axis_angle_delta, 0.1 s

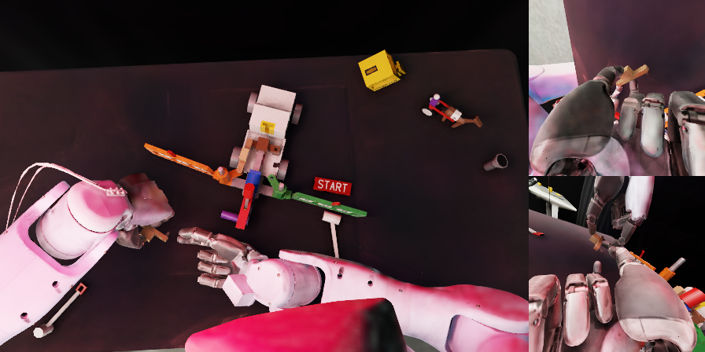R 320 165 83, 38 91 19, 19 -28 94, 30, tips -52 -69 199, -48 -107 199, -28 -75 101, -8 -76 93, 11 -84 84. L 337 228 97, -24 27 -93, 74 -57 -36, 22, tips -47 80 194, -46 111 193, -28 79 97, -7 80 91, 12 87 82. Camera 240 24 946, 20 -2 -98, -11 -99 0

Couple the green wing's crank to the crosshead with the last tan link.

right position: 0.1 0.4 -0.2; rotation: 0.33 0.40 0.85 0.1; gripper: 3.1; thumb: 0.0 0.0 0.0; index: 0.0 0.0 0.0
left position: 0.1 -0.5 -0.1; rotation: 0.13 0.22 -0.97 0.6; gripper: 0.0; index: 0.0 0.0 0.0; middle: 0.0 0.0 0.0; ring: 0.0 0.0 0.0
